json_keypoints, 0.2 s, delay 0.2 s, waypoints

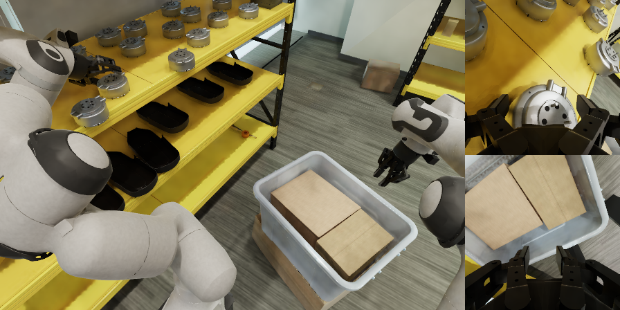R 635 -51 162, -26 24 -94, -77 -64 5, 35. L 261 797 453, 76 2 -65, 45 -74 50, 85. Camera -202 -15 959, 57 40 -72, 58 -82 -1
{"right": {"points": [666.4, -80.0, 274.2, 656.7, -33.6, 160.6, 614.2, -69.1, 163.2]}, "left": {"points": [170.4, 794.8, 531.1, 284.9, 758.5, 478.9, 237.6, 836.2, 426.6]}}

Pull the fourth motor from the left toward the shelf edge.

{"right": {"points": [666.2, -79.7, 274.9, 657.7, -33.2, 161.1, 614.5, -68.6, 163.6]}, "left": {"points": [175.4, 786.1, 534.7, 290.0, 747.4, 484.4, 243.7, 824.1, 429.7]}}
